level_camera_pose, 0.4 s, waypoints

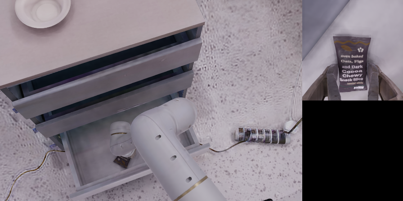R -110 1627 356, -1 100 0, -90 -1 44, 55. Camera 1789, 0 94 35, 100 0 0
R472907339499600500410499544055

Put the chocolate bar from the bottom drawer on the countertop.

R473892339500600500410500544014
